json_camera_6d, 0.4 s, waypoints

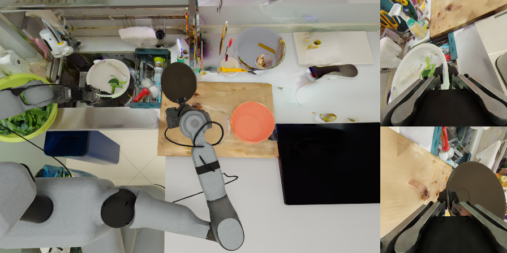R -43 -118 1007, -16 -41 90, -24 -87 -44, 7. L -386 -148 1072, 64 -8 77, -2 99 12, 10. Camera 1109, 0 -28 -96
{"right": {"position": [-0.043, -0.118, 1.007], "rotation": [-0.958, 0.285, -0.039, -0.240, -0.867, -0.437], "gripper": 0.007}, "left": {"position": [-0.386, -0.148, 1.072], "rotation": [0.771, 0.097, -0.629, -0.024, 0.992, 0.123], "gripper": 0.010}}

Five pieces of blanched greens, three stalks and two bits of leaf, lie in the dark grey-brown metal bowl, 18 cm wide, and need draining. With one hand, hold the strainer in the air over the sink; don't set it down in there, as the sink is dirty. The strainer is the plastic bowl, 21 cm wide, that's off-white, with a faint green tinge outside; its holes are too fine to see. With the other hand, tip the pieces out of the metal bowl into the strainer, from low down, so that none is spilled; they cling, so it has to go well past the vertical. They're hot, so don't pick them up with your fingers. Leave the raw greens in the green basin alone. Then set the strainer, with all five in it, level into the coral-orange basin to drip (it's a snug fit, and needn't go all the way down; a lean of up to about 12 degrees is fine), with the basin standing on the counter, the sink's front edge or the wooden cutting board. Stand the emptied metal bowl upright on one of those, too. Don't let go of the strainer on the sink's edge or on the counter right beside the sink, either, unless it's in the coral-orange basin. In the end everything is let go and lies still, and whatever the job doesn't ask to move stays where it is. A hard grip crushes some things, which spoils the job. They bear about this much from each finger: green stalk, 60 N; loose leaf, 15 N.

{"right": {"position": [0.023, -0.115, 1.035], "rotation": [-0.958, -0.093, -0.270, 0.171, -0.944, -0.283], "gripper": 0.000}, "left": {"position": [-0.386, -0.148, 1.072], "rotation": [0.772, 0.097, -0.629, -0.024, 0.992, 0.123], "gripper": 0.000}}
